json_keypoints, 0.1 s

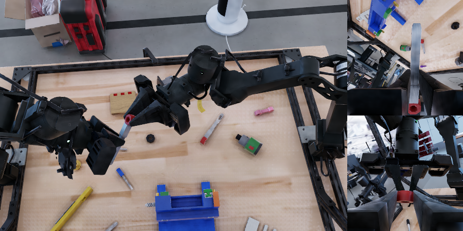R 15 62 315, -52 85 10, 77 51 -37, 22. L -20 95 287, 9 -71 -70, 78 49 -40, 10. Camera -271 -10 904, 44 -3 -90, -8 -100 -1
{"right": {"points": [76.7, -40.0, 303.6, -1.5, 51.3, 322.9, 31.0, 72.8, 307.3]}, "left": {"points": [-31.3, 179.9, 371.2, -8.9, 102.3, 281.2, -32.1, 87.6, 293.1]}}

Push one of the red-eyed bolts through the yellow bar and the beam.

{"right": {"points": [76.7, -40.0, 303.3, 7.0, 56.9, 318.5, 22.5, 67.2, 311.1]}, "left": {"points": [-31.2, 179.8, 370.9, -1.2, 107.0, 277.0, -39.7, 82.7, 296.7]}}
